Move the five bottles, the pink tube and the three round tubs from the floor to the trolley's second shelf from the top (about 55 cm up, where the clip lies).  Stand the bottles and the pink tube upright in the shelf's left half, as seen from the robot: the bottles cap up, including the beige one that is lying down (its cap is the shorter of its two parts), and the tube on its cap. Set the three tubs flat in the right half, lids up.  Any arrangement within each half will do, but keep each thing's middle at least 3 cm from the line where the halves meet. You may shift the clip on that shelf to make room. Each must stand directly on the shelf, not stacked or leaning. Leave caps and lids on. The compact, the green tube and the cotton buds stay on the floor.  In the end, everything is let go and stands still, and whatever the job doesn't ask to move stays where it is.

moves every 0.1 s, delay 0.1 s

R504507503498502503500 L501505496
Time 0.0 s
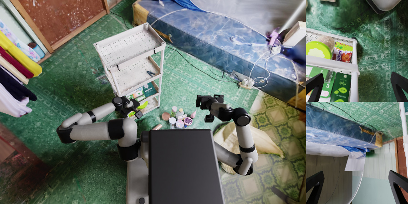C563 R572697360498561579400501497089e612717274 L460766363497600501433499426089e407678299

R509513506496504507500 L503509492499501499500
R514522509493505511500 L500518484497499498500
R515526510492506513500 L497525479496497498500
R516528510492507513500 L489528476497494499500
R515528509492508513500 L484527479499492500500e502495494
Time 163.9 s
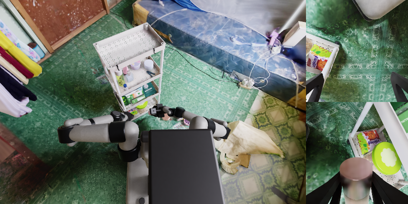C563 R495790375425565512485466593037e598727319 L450786348497600501446499416089e410674297

R492442506497509515490
R492443507496510515490
R491442507497510515490e507496495
R490442507497509515490
R489443506496509515490
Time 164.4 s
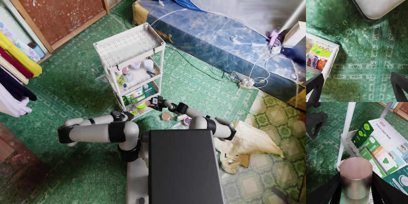C563 R490759379413543522509471595037e603722318 L450786348497600501446499416089e410674297

R489443507496510514490
R489441507496510514490
R487440507496509515490e497492512
R486438508497509516490e494491516
R486439509498510514490
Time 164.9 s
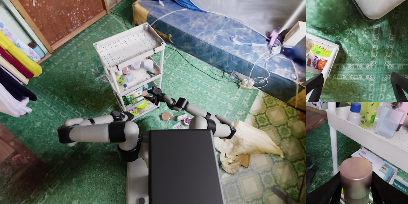C563 R485731383409524535532485594037e602722320 L450786348497600501446499416089e410674297

R485440508497510514490
R486450507496508512490
R488457507497507511490e484501518
R493475503498504506490e492497511
R497489500
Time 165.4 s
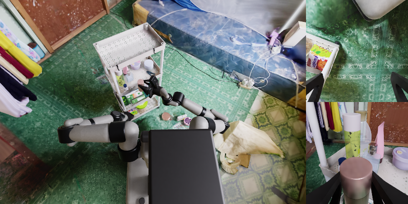C563 R479707387412508548548498588037e596723327 L450786348497600501446499416089e410674297

hold
hold
hold
R494501504
R488500509497500500490
R482500516
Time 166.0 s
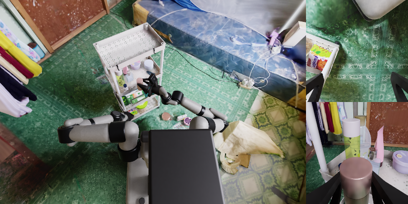C563 R478706388413508548548500588037e593722330 L450786348497600501446499416089e410674297

R479497519500500500490
R477498520
R477496519502500499490
R479495515
R481495509
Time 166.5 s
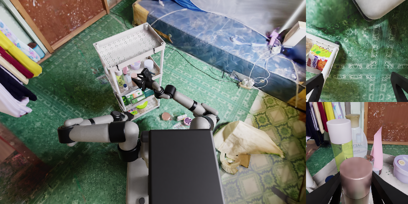C563 R468707398414510550550502587037e583724337 L450786348497600501446499416089e410674297

R489504504501498501490e487512501
R496513500500498501490e493518493
R500520500
R500516500
R500511500
